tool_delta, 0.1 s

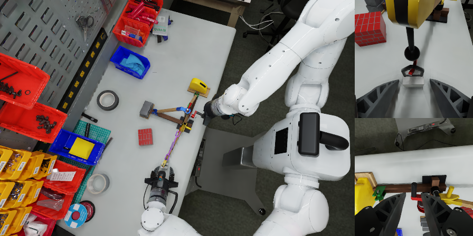R 124 859 263, -32 94 14, -42 -1 -91, 24. L -60 950 8, 7 74 67, 99 1 -12, 50. Camera 966, 0 96 27, 100 0 0

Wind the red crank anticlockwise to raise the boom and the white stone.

R503500519501500501501 L501499476501500500501
